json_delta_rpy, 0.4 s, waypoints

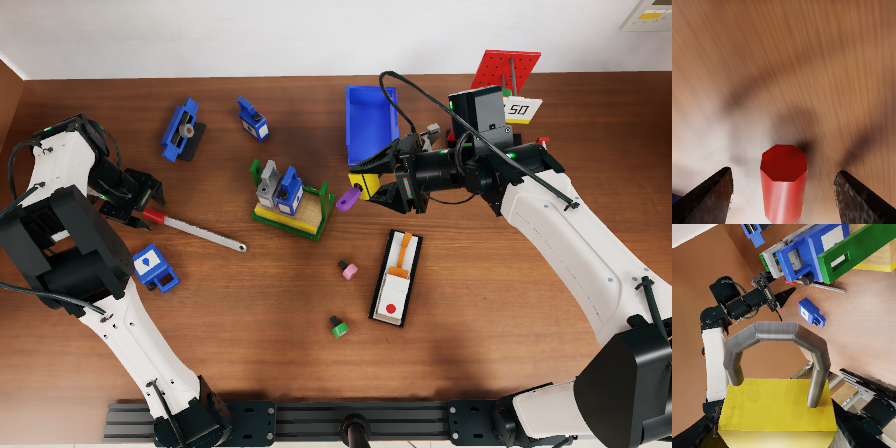R 349 -4 237, 10 90 -43, -53 -32 -78, 44. L 393 425 18, -6 -16 -99, 94 -35 0, 56. Camera 56 36 790, 37 1 -93, -1 -100 -1

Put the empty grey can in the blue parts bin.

{"right": {"position": {"x": -0.2, "y": 0.1, "z": 0.0}, "rotation": {"roll": -0.1, "pitch": 0.1, "yaw": 0.0}, "grip": 0.33}, "left": {"position": {"x": 5.2, "y": -2.2, "z": 66.4}, "rotation": {"roll": 2.7, "pitch": -5.2, "yaw": -3.9}}}
